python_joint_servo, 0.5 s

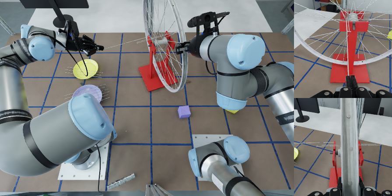R joints 106 -126 118 -135 -87 -3, 358 -116 491, 72 26 -64, 35 -94 0, 24. L joints -56 -74 -114 -98 34 110, 472 262 360, 31 -78 -54, -93 -36 0, 4. Camera -114 24 942, 46 0 -89, 0 -100 0
right.servo_j([1.859, -2.200, 2.062, -2.350, -1.517, -0.052])
right.gripper.move(0.024)
left.servo_j([-0.978, -1.299, -1.994, -1.703, 0.598, 1.917])
left.gripper.move(0.004)

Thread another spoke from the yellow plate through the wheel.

right.gripper.move(0.000)
left.servo_j([-1.087, -1.319, -2.017, -1.505, 0.576, 1.730])
left.gripper.move(0.000)
